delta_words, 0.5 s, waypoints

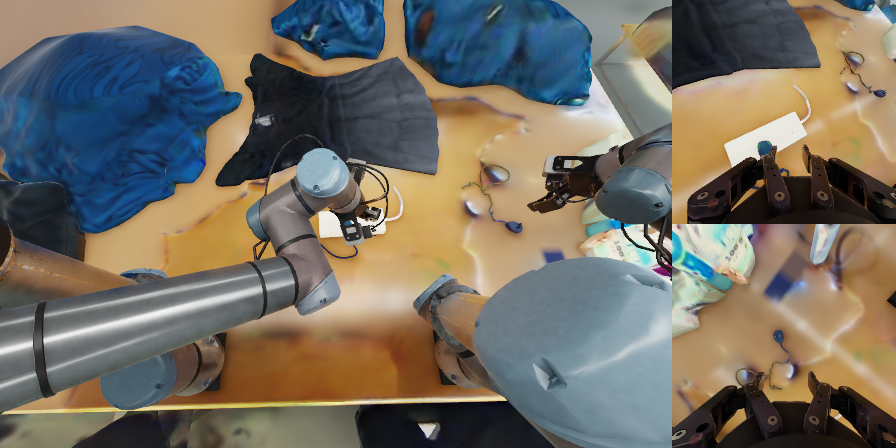R 543 564 311, 0 98 19, -77 12 -63, 71. L 72 614 283, 30 94 19, 89 -21 -40, 43. Camera 764, 1 92 38, 100 -1 0

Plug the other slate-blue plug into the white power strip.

R right 56 down 132 near 1 tipnear 10 ccw 21 tipright 2 close 6 L right 61 up 69 near 44 tipaway 39 cw 26 tipright 22 open 10
